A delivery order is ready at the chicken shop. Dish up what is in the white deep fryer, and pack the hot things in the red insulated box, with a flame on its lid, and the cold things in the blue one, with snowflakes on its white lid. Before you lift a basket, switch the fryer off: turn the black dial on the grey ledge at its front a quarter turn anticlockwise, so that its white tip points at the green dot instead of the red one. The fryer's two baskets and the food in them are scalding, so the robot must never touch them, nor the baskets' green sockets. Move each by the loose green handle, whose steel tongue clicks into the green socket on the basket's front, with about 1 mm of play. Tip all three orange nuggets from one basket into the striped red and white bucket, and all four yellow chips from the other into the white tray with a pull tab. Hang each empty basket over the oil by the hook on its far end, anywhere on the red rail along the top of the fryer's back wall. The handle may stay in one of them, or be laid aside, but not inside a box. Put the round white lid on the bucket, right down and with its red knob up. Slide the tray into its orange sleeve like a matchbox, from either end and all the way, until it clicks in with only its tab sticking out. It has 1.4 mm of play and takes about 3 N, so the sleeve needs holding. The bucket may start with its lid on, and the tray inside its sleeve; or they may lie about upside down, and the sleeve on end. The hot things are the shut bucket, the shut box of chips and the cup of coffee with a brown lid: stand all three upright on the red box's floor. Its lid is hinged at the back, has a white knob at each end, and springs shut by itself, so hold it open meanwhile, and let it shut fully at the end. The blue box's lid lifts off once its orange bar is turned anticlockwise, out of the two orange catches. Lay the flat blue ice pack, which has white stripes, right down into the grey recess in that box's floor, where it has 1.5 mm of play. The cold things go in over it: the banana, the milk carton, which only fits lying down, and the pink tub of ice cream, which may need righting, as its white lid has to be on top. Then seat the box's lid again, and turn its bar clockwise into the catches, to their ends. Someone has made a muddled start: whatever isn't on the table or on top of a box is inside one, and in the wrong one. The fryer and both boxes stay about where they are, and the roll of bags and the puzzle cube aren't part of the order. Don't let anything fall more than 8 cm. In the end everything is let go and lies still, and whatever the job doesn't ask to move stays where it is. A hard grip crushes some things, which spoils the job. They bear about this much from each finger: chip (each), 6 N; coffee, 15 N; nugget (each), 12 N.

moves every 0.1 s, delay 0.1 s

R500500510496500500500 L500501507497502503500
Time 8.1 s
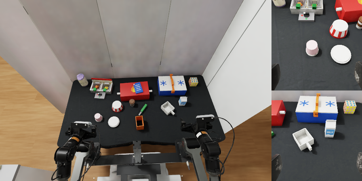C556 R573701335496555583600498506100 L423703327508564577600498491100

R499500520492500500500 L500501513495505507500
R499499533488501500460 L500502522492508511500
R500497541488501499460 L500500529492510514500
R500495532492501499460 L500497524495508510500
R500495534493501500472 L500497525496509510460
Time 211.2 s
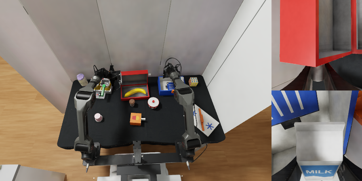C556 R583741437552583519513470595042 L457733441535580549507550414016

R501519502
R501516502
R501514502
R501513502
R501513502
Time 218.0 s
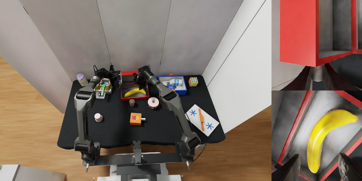C556 R497737418481597514553522418049 L457733441535580549507550414016

R489508497498505503500
R489507498498504503500
R489508498498504503500
R491506497498503502500
R491506497499503502500
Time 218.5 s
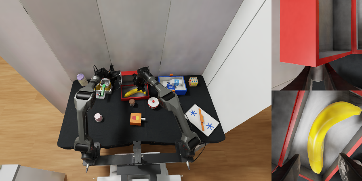C556 R495740418479597512546520413049 L457733441535580549507550414016

R491506498499503502500
R490507498499503502500
R492507497
R493505497
R493502497
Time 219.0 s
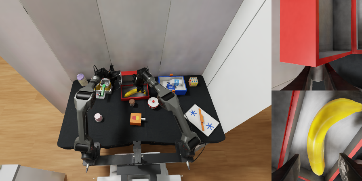C556 R494742418479597512542520412049 L457733441535580549507550414016

R494501497
R494501497
R494501497
R495501497
R497501498
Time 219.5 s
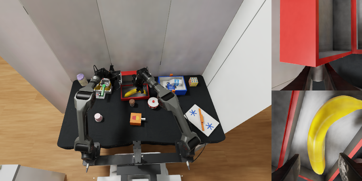C556 R493742418478597512542520412049 L457733441535580549507550414016

hold
hold
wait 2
R498510500
R494519501499502500500
R493525503
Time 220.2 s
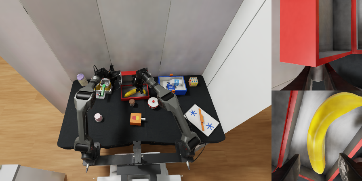C556 R492743417478597512542521412049 L457733441535580549507550414016

R493526505
R493522507
R493518509
R494514508
R494513506
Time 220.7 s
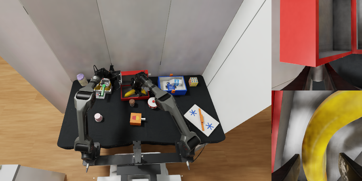C556 R490755419479597510541518411049 L457733441535580549507550414016

R496507504
R497501503
R498497503
R498497503
R498497502
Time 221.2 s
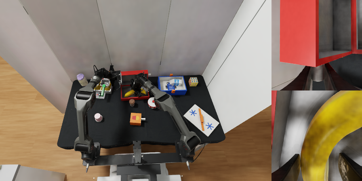C556 R489758419479597510541519411049 L457733441535580549507550414016

R498497502
R498497501501500501460
R499498501501500501460
R500499500500500500467
R500499500500500500469
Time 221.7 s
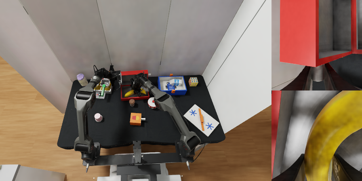C556 R489758420478597512540520411032 L457733441535580549507550414016

R500499499500500500470
R500499499500500500470
R502491497
R503482494
R505472490
R506466488
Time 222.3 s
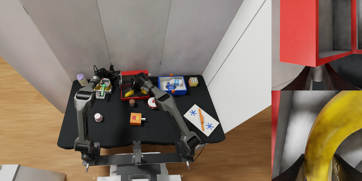C556 R489755419478597511541519411031 L457733441535580549507550414016

R518466484499498498490
R528468481498497495490
R538475485497497494490
R544480492497498495490
R549485499497499495490
